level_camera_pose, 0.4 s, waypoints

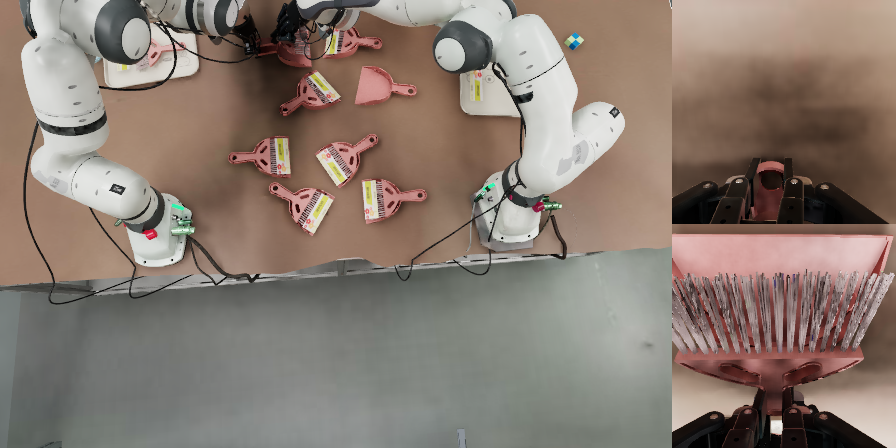R -202 1089 853, -67 74 -7, 12 1 -99, 17. L -271 1143 843, 14 99 2, -9 -1 100, 24. Camera 1161, -1 98 22, 100 1 0
R449772463433574493512501401017 L432786461514599502491499600024

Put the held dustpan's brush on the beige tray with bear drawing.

R472767462440579494510500400000 L432786460514599502491500600005
